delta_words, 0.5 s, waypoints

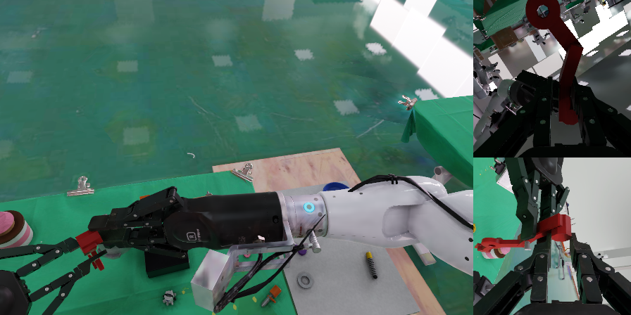R -150 366 180, -99 9 -7, -10 -96 24, 21. L -167 395 167, 75 9 66, -56 -45 69, 20. Camera 763, 6 75 65, 100 -7 0

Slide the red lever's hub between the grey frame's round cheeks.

R right 1 down 2 away 2 tipaway 0 close 13 L left 9 near 5 tipaway 0 open 2
